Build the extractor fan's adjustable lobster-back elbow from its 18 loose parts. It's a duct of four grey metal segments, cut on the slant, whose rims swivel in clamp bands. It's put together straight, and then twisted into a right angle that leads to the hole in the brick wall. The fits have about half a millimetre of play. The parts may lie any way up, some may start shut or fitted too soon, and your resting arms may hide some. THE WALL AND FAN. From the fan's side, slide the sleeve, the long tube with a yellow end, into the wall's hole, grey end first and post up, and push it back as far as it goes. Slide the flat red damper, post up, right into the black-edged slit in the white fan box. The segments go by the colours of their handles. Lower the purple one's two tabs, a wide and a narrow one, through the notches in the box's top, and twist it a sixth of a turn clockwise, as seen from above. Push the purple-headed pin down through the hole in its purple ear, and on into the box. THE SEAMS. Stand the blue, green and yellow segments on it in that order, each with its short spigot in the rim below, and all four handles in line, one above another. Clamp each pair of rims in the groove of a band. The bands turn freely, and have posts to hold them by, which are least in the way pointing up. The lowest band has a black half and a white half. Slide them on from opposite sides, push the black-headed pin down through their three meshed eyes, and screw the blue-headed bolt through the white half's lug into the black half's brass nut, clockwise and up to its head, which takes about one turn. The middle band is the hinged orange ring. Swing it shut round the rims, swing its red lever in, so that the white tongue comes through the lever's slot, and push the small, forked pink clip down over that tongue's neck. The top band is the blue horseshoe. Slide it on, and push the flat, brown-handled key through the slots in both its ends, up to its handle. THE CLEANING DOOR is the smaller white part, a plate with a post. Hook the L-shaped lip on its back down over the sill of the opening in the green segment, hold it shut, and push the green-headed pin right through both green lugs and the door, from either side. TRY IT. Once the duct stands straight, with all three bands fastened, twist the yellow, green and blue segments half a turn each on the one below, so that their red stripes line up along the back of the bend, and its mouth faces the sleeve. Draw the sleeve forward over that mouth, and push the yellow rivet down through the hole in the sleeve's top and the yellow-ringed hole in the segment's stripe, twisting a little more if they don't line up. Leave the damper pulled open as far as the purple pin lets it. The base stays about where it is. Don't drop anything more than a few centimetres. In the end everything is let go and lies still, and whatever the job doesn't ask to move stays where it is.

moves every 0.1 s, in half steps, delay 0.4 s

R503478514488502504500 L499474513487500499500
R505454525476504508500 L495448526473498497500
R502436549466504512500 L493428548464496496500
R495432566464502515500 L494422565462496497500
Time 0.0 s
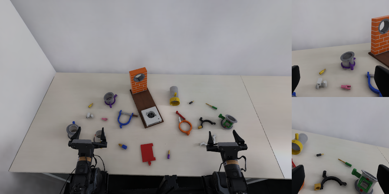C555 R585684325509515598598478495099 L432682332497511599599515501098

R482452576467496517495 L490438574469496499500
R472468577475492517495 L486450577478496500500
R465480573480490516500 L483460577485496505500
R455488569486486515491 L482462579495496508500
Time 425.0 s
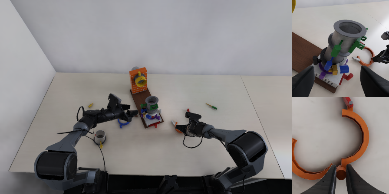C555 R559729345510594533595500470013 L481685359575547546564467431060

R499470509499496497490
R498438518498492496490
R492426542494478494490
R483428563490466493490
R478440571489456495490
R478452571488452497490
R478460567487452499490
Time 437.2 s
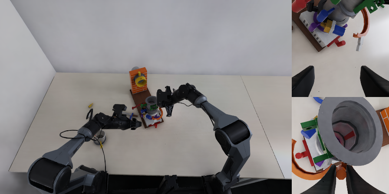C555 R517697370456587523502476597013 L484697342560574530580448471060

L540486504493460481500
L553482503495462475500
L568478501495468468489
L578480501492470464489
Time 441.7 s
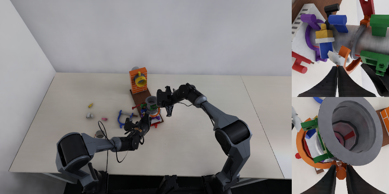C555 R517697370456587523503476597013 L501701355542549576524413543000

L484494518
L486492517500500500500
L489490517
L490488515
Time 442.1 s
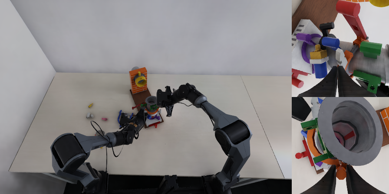C555 R517697370456587523503476597013 L496700360541550576525414544000

L492488516
L493488515501498498500
L494488513
L496490509
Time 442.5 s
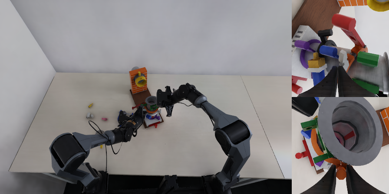C555 R517697370456587522503476597013 L495699362541550576525414544000

L496492507
L495494504
L495496504
L495496504
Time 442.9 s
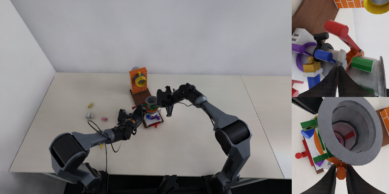C555 R517697371456587523503476597013 L494698364541550576524413543000

L495496504
L495496504
L498496503
hold
hold
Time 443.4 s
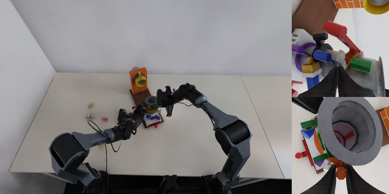C555 R517697371456587523503476597013 L494698364541550576525413543000

hold
L493494478498502499500
L482488458497504501500
L466468468496510507500
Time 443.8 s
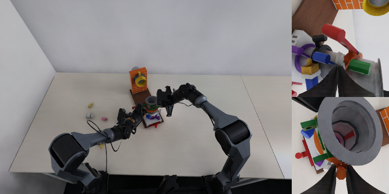C555 R517697371456587523503476597013 L494697365541549577524413543000

L452454486491514513500
L455470481484522518500
L470488466476528518500
L464494453474528521500
L449486450476528525500
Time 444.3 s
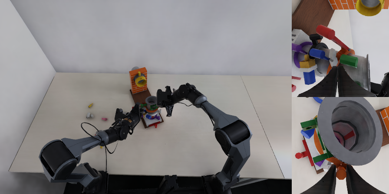C555 R517697371456587522503476597013 L489691362543550575526414543000

L457488463485518519500
L455488478487520520500
L452486490488524523500
L466502519488534518500
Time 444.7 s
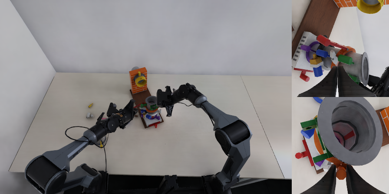C555 R517697371456587522503476597013 L481685357547563561542423548000

L493520541486540510500
L516538553487536501500
L522542550491530496500
L522538543494522494500
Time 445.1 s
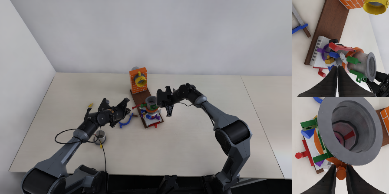C555 R517697371456587522503476597013 L473682357546571554554430546000

L519532536495518492500
L516522523497512493500
L517520514496510495500
L518518509496508495500
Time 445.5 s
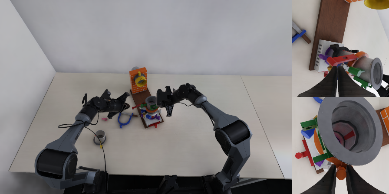C555 R517697371456587522503476597013 L475688368554573542561432540000

L518520509496506495500
L517520506496506495500
L516518505496504495500
L517516506498504496500
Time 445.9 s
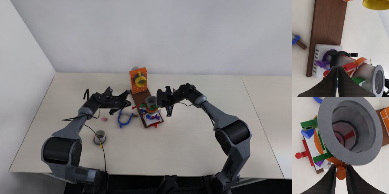C555 R517697371456587522503476597013 L476690371557572540562431537000

L516518508498504496500
L514514504
L512510500
L508508498
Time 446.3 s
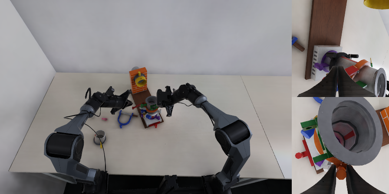C555 R517697371456587522503476597013 L477693373559571538561430537000

L508506498
L508506498
L507506497
L507504497
